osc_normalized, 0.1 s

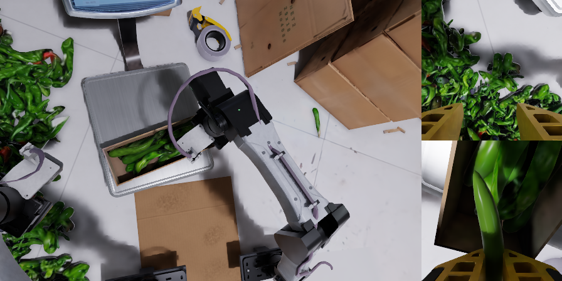R 406 9 193, 3 -2 -100, 78 62 1, 10. L 279 398 269, 0 1 -100, -62 -78 0, 44. Camera 314 177 851, 9 -26 -96, -9 -96 25

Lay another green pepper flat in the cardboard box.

[-0.002, -0.002, -0.026, -0.002, 0.006, -0.002, 0.84, 0.000, 0.000, 0.000, 0.000, 0.000, 0.000, 0.07]
